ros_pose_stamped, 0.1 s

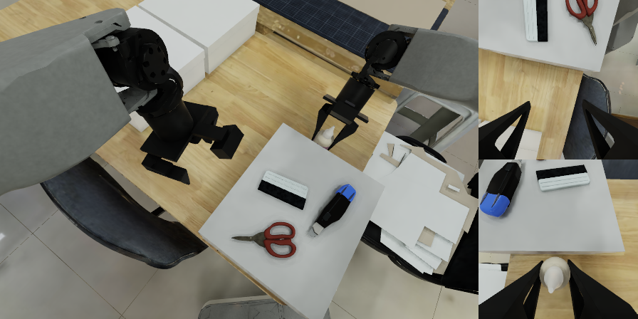R 542 -85 90, -49 40 -78, 65 76 -2, 39. L 471 200 169, -15 -26 -95, -87 48 0, 88. Camera 277 169 578, 42 -10 -90, -8 -99 8
right_pose: {position: {x: 0.5417, y: -0.0853, z: 0.0905}, orientation: {x: -0.329, y: -0.884, z: -0.107, w: 0.316}}
right_gripper: {position: 0.0392}
left_pose: {position: {x: 0.4711, y: 0.1998, z: 0.1694}, orientation: {x: 0.502, y: -0.851, z: 0.077, w: 0.133}}
left_gripper: {position: 0.0876}

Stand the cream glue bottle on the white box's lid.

right_pose: {position: {x: 0.5633, y: -0.0897, z: 0.1564}, orientation: {x: -0.375, y: -0.866, z: -0.128, w: 0.303}}
right_gripper: {position: 0.0000}
left_gripper: {position: 0.0883}
